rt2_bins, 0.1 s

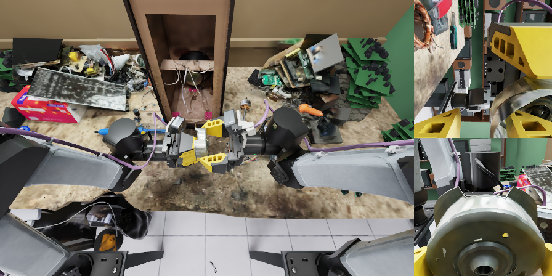R 263 -1 191, 0 100 -1, 100 0 -2, 76. L 264 11 154, 1 -100 -2, 2 -2 100, 32. Camera 52 -8 556, 53 0 -85, 0 -100 0

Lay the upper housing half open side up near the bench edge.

0 128 128 128 128 128 128 160 128 128 127 128 128 128 255
